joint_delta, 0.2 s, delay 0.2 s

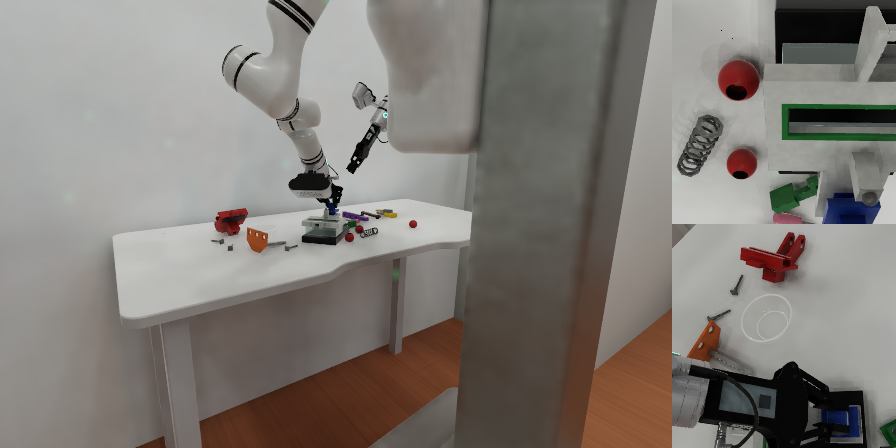R joints 48 72 -136 -95 86 46 13, 354 -63 189, 17 52 -84, 63 -71 -31, 22. L joints -26 -107 -51 -82 -46 33 12, 373 -4 89, 41 -59 -70, 80 60 -4, 16. Camera -428 576 273, 78 -58 -24, -60 -80 0

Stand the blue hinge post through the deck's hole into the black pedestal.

R500500500500500500500501 L504494509526485471518484
